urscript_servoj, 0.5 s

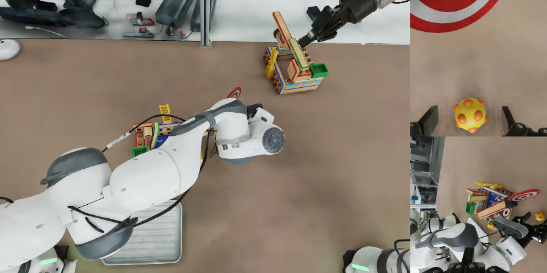R joints 22 14 -20 -94 56 85 -32, 546 -259 420, -28 76 -58, 31 -50 -81, 0. L joints -75 72 24 -56 14 128 -92, 491 -121 23, 53 16 -83, 29 -96 0, 76. Camera 11 -1 904, 45 0 -89, 2 -100 1
servoj([0.3757, 0.2498, -0.3464, -1.6475, 0.9823, 1.4824, -0.5566]) # right
rq_move(255) # right
servoj([-1.3156, 1.2491, 0.4166, -0.9689, 0.2474, 2.2324, -1.6111]) # left
rq_move(35) # left

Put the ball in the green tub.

rq_move(254) # right
servoj([-1.3134, 1.2548, 0.4163, -0.9590, 0.2382, 2.2267, -1.5996]) # left
rq_move(36) # left
